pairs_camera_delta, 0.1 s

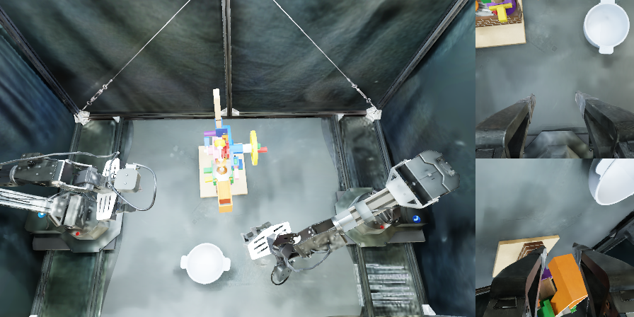R 33 226 905, -54 9 83, -79 28 -54, 27. L -269 110 810, 49 36 79, 1 91 -42, 44. Camera 1043, 2 -43 -90

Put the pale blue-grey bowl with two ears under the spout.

R: position x=-24 y=+25 z=-8 rotation rx=+5.8 ry=+0.0 rz=-4.1 grip=-1 | L: position x=+0 y=+0 z=+0 grip=+1
